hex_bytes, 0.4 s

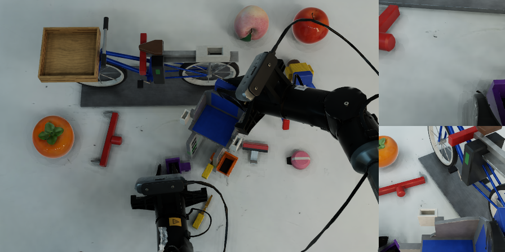R 67 753 345, -74 52 42, 49 0 87, 14. L -45 917 237, -10 48 87, 99 0 11, 19. Camera 934, 0 94 34, 100 0 0

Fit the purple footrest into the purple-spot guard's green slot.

8038058058058007FDFFF7F77FD804800800800DF5
